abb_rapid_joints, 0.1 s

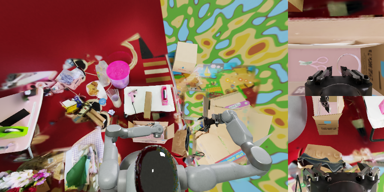R joints 43 9 -100 78 32 11 -65, 384 -451 310, 4 47 -88, 99 -10 -1, 95. L joints 6 -80 69 -81 -133 11 -70, 368 -79 129, 13 -1 -99, -9 -100 -1, 22. Camera 43 35 1579, 46 -1 -89, -3 -100 0
T_ROB_R: MoveAbsJ [43.0,8.6,-99.7,78.4,31.9,11.4,-64.9], vmax, fine, tool0;
T_ROB_R: g_MoveTo 95.2;
T_ROB_L: MoveAbsJ [5.9,-80.2,68.7,-81.3,-133.2,11.1,-70.2], vmax, fine, tool0;
T_ROB_L: g_MoveTo 21.7;

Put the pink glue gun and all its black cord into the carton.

T_ROB_R: g_MoveTo 96.6;
T_ROB_L: MoveAbsJ [2.2,-76.8,63.7,-89.1,-137.2,12.5,-76.9], vmax, fine, tool0;
T_ROB_L: g_MoveTo 22.2;
